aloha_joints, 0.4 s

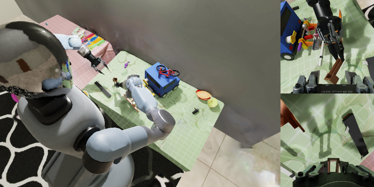R joints -4 80 -57 73 -93 37 -1, 427 249 71, 2 70 -71, -73 49 47, 23. L joints -20 -11 82 -80 -30 -40 46, 426 343 163, 20 -72 -66, -91 11 -40, 50. Camera -15 -393 1122, 41 36 -84, 67 -75 0
[-0.354, -0.185, 1.432, -1.392, -0.531, -0.702, 0.796, 0.48, -0.078, 1.391, -0.991, 1.277, -1.615, 0.650, -0.025, 0.22]

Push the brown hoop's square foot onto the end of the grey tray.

[-0.355, -0.185, 1.432, -1.392, -0.532, -0.702, 0.796, 0.48, -0.084, 1.346, -0.954, 1.314, -1.267, 0.637, -0.197, 0.00]
